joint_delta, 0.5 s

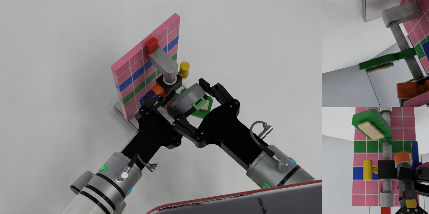R joints -44 122 -130 -111 96 21 71, 311 -26 277, 82 55 -18, -56 83 -2, 61. L joints 3 -109 141 85 -13 16 200, 331 -9 213, 70 -69 -19, 71 62 33, 32. Camera 100 55 831, 35 -6 -93, -16 -99 0

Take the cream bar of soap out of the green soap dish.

R458482505482541531457501 L522525509523501510500501
